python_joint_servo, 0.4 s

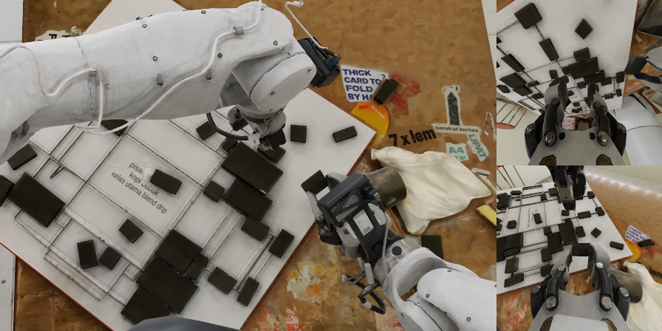R joints 14 -55 -54 -105 -1 10 -27, 429 -17 103, 48 79 -38, 86 -52 0, 30. L joints -11 -71 17 -73 -13 16 -72, 473 96 127, 0 0 -100, -56 -83 0, 33. Camera 184 4 981, 27 10 -96, 35 -94 0
right.servo_j([0.236, -0.954, -0.946, -1.827, -0.016, 0.167, -0.464])
right.gripper.move(0.030)
left.servo_j([-0.184, -1.236, 0.303, -1.269, -0.234, 0.277, -1.259])
left.gripper.move(0.033)

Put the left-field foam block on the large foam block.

right.servo_j([0.375, -0.847, -1.033, -1.812, -0.125, -0.067, -0.380])
right.gripper.move(0.019)
left.servo_j([-0.225, -1.126, 0.349, -1.347, -0.256, 0.258, -1.199])
left.gripper.move(0.034)
